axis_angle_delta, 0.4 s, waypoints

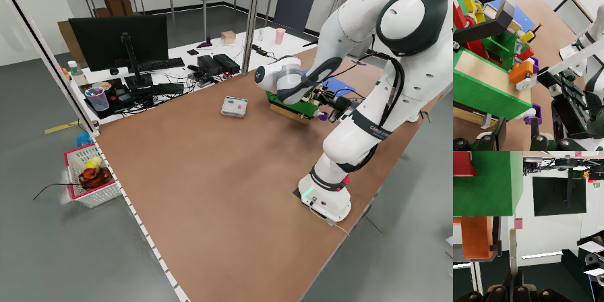R 319 152 227, 97 23 12, -23 97 -1, 6. L 340 255 219, -22 -86 -47, -73 -18 66, 30. Camera -50 1170 752, 47 -48 -74, -66 -75 7

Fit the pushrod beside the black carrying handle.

right position: 0.0 -0.9 0.4; rotation: 0.54 0.28 0.79 0.3; gripper: 0.0
left rotation: -0.15 0.76 -0.63 0.1; gripper: 3.0
